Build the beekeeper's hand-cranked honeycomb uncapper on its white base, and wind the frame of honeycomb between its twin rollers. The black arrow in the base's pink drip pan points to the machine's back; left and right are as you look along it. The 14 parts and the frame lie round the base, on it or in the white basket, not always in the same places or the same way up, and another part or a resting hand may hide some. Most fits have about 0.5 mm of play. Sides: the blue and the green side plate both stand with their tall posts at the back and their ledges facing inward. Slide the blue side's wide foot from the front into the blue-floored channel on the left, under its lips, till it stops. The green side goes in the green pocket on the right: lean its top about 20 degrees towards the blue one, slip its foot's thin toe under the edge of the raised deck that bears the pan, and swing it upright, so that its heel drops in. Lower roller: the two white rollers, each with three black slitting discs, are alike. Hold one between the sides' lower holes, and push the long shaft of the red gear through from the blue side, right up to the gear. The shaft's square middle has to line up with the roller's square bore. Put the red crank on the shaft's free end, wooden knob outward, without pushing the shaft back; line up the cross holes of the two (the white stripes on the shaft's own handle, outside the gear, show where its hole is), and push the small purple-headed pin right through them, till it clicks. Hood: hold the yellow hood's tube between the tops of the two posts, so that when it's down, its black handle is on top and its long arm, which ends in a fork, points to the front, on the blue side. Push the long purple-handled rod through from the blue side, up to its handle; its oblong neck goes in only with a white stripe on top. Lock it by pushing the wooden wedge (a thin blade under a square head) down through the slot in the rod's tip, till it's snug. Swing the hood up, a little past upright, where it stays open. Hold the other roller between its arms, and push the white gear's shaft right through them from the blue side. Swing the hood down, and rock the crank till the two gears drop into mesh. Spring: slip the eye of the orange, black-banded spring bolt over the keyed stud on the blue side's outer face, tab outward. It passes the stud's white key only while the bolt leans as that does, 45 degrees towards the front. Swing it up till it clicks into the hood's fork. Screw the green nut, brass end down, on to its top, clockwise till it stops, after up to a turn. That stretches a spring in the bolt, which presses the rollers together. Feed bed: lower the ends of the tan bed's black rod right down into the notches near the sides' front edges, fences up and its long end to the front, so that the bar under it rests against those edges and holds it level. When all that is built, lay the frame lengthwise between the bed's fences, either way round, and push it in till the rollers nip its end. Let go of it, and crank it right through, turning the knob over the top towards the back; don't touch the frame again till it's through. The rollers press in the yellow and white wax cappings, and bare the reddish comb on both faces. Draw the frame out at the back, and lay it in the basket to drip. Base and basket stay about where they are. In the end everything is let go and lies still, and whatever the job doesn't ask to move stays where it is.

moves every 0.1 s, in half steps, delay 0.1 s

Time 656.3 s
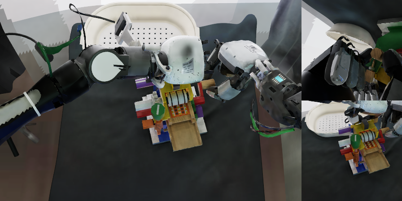C568 R532687335430570486520501402017 L510672336511598483597494525000

R496520502 L482548468487506513500
R498524500 L480548468487506513500
R498528498 L480548468487506513500
R498524498 L480548468487506513500
R499524494 L480548468487508513500
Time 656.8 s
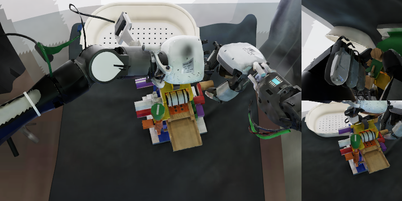C568 R532691336430570487520501402017 L510672336511598483597494525000

R499526492 L480548468487508513500
R501530490 L482548468487506513500
R501526492 L482548468487506513500
R502526486 L480548468487506513500
R504526479 L480548468487506513500
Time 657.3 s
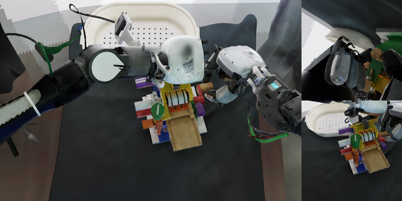C568 R532693335429569488520504402017 L510672336511598483597494525000

R503530475496498496490 L482548468487506513500
R506528479495498494490 L482548468487508513500
R505528473493496495490 L480548468487508513500
R507528469493496495490 L480548468487506513500
R508530465493496493490 L482548468487506513500
